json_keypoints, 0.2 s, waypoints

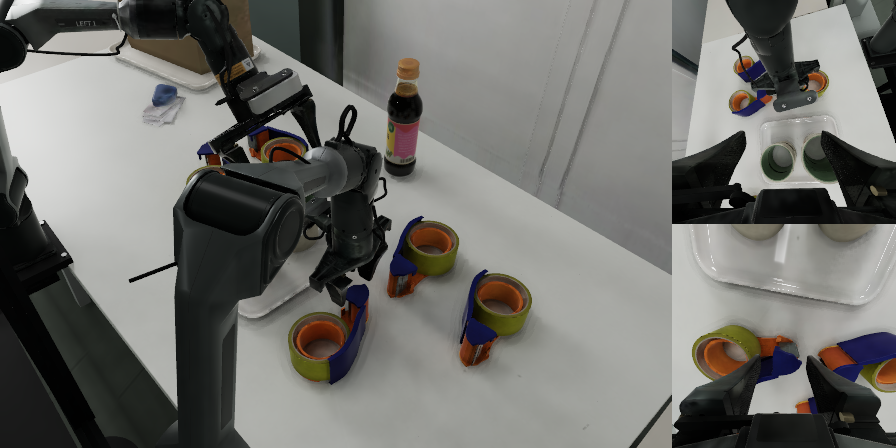R 330 -161 75, 0 -3 -100, 99 15 -1, 58. L 328 -17 225, 12 -56 -82, -97 9 -20, 99. Camera -74 -582 749, 48 54 -69, 75 -66 0
{"right": {"points": [330.7, -157.2, 195.1, 291.6, -167.0, 75.5, 369.0, -155.2, 74.9]}, "left": {"points": [313.5, 50.6, 323.5, 269.5, -11.4, 213.1, 385.8, -22.3, 237.4]}}

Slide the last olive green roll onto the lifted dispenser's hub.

{"right": {"points": [295.6, -167.6, 252.0, 269.7, -169.3, 128.5, 346.8, -157.8, 137.1]}, "left": {"points": [313.5, 50.5, 323.6, 269.3, -11.5, 213.1, 386.0, -22.5, 237.5]}}
